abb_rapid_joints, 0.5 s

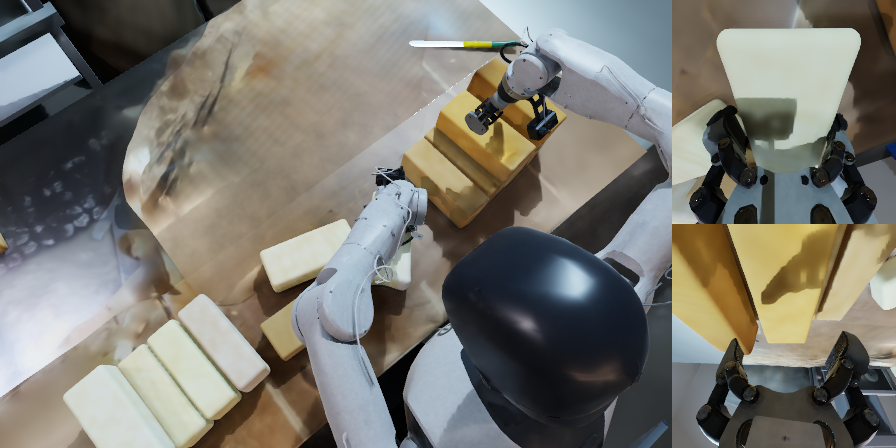R joints 76 -36 -80 -89 -148 -1 -65, 435 -462 222, 17 2 -98, -10 99 0, 119. L joints -18 -108 32 -62 -40 23 -50, 400 -148 55, 12 -11 -99, -69 -72 0, 110. Camera 158 218 1257, 26 -21 -94, -62 -78 0
T_ROB_R: MoveAbsJ [76.0,-35.6,-80.1,-88.7,-147.9,-0.7,-65.0], vmax, fine, tool0;
T_ROB_R: g_MoveTo 119.3;
T_ROB_L: MoveAbsJ [-17.8,-107.8,32.1,-62.3,-39.7,23.3,-50.5], vmax, fine, tool0;
T_ROB_L: g_MoveTo 109.8;

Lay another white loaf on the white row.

T_ROB_R: MoveAbsJ [76.7,-35.8,-80.1,-88.5,-147.7,-0.6,-65.5], vmax, fine, tool0;
T_ROB_R: g_MoveTo 120.2;
T_ROB_L: MoveAbsJ [-21.6,-104.5,25.7,-65.8,-36.5,25.7,-55.5], vmax, fine, tool0;
T_ROB_L: g_MoveTo 68.8;
